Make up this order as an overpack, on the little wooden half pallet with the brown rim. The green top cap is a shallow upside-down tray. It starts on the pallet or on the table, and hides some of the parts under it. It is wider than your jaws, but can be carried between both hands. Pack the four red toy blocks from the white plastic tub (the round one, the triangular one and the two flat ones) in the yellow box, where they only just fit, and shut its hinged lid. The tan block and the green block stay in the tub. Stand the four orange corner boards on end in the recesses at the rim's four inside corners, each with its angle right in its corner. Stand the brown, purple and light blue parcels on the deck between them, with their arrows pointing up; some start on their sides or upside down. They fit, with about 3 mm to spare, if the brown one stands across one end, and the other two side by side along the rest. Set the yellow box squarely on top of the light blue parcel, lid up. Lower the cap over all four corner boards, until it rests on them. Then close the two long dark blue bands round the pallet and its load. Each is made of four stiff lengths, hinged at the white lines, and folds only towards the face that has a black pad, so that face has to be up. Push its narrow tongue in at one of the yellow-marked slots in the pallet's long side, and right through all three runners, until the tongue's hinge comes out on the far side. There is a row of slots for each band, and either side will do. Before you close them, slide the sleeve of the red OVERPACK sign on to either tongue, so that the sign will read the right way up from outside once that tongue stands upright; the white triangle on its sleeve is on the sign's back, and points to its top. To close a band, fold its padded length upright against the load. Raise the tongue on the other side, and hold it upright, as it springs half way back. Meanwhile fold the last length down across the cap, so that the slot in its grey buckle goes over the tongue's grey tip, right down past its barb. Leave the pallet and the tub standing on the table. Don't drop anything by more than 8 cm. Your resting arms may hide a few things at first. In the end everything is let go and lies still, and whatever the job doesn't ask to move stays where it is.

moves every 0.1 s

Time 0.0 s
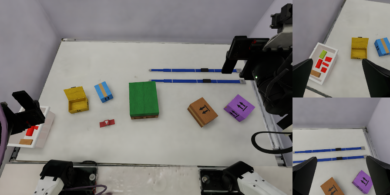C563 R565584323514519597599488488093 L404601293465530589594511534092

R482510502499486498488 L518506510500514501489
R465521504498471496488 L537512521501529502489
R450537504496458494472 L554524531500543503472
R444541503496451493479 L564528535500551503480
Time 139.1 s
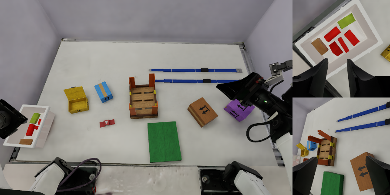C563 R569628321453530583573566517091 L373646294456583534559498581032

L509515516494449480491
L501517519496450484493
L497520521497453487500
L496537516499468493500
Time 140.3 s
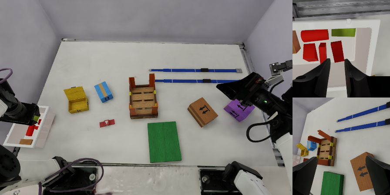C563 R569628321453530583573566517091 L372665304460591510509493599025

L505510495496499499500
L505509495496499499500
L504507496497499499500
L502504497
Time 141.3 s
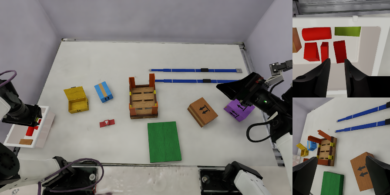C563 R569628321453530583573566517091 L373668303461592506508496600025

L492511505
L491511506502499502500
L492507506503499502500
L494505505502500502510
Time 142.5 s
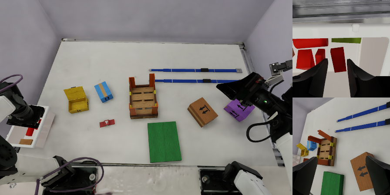C563 R569628321453530583573566517091 L372674304461592506507497600034

L497500501
L498500500
hold
hold
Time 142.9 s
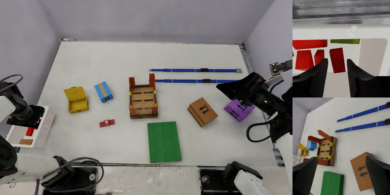C563 R569628321453530583573566517091 L371674305460591507507496600034

hold
hold
hold
hold
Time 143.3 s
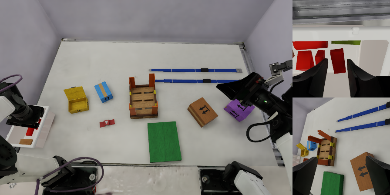C563 R569628321453530583573566517091 L371674304460591506507496600034

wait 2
L499501501
L498502502500502500500
L497505502
L497507503
L498509502
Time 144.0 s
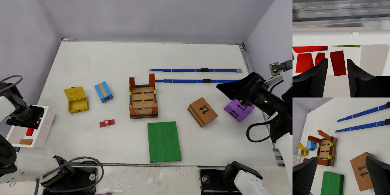C563 R569628321453530583573566517091 L370676305460591506508496600034

L499510501500500499500
L499507501
L499504502
L500501502
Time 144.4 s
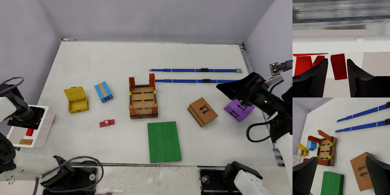C563 R569628321453530583573566517091 L370677304460592506507497600034

L500500502
L501501502
L501501502
hold
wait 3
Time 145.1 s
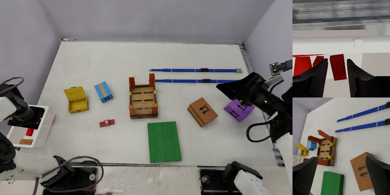C563 R569628321453530583573566517091 L370678305460592506507497600034

L501500501500500500483
L501500501500500500483
L500500501500500500487
L500500500500500500494
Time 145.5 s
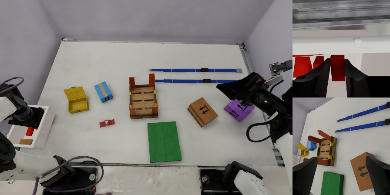C563 R569628321453530583573566517091 L370678305460592506508496600024

L500500500500500500494
L500500500500500500494
L501493499499500499504
L502486498
L504472495498500498500
L505457494497500498500
L502442497
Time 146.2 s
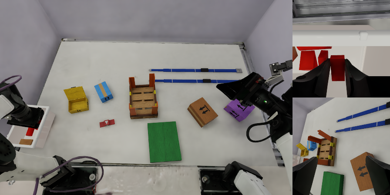C563 R569628321453530583573566517091 L371674303464593503508500600024

L501433499
L505433499502502501500
L510435498501504501500
L520433497505509501500
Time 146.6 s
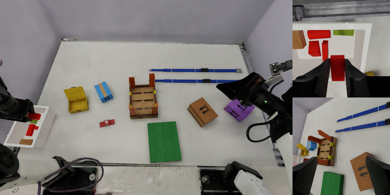C563 R569628321453530583573566517091 L371656305462592506508497600024

L528428497509513502500
L535419494513519505500
L537412491514523509500
L542413490515530513500
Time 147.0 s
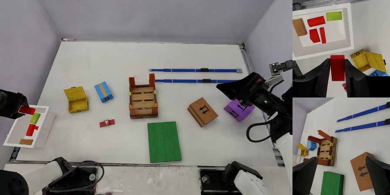C563 R569628321453530583573566517091 L379634304459588525525485596024

L546418490514536515500
L546431503513543518500
L542440517514547521500
L538475535507548518500
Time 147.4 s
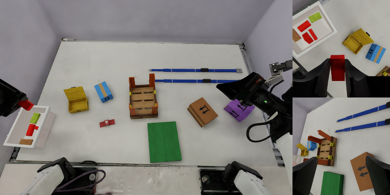C563 R569628321453530583573566517091 L393616305462577552562479575024

L533504547502548516500
L527529557498543513500
L524548561495539511500
L520557558495533508500
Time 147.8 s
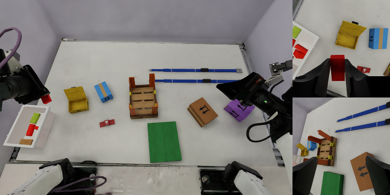C563 R569628321453530583573566517091 L403628318480579558589491544024

L518558554496528506500
L514557545497522504500
L512556539497517503500
L510547530500512503500
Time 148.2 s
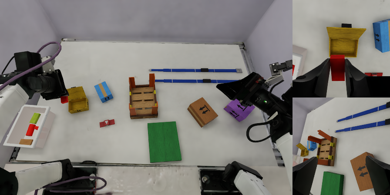C563 R569628321453530583573566517091 L407650329490586550596497526024

L509539524501508503500
L505531515502504504500
L500527510502501505500
L497517506502500504500
